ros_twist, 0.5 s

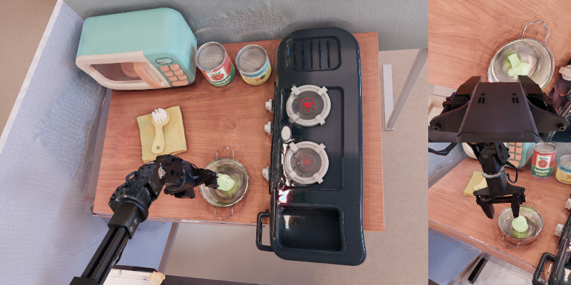R 252 -24 62, 5 -15 -99, 34 -93 16, 43. Camera 148 -258 741, 26 29 -92, 8 -96 -28

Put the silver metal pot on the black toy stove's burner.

twist: {linear: {x: -0.010, y: 0.023, z: -0.006}, angular: {x: -0.09, y: -0.05, z: 0.02}}
gripper: {position: 0.042}
